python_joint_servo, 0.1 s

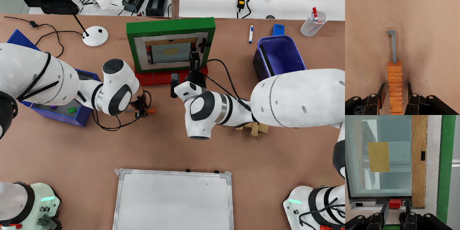R joints 59 28 -3 -121 -121 110 64, 548 -77 236, 100 4 0, 0 0 100, 32. L joints -44 28 -1 -128 -24 162 -113, 394 127 15, -1 -18 -98, 100 0 0, 38. Camera 0 2 927, 38 0 -93, 1 -100 1
right.servo_j([1.027, 0.482, -0.058, -2.107, -2.108, 1.918, 1.121])
right.gripper.move(0.032)
left.servo_j([-0.775, 0.491, -0.021, -2.241, -0.417, 2.835, -1.967])
left.gripper.move(0.038)

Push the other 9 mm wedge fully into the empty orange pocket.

right.servo_j([1.024, 0.492, -0.059, -2.096, -2.109, 1.920, 1.121])
right.gripper.move(0.033)
left.servo_j([-0.777, 0.483, -0.021, -2.245, -0.415, 2.833, -1.969])
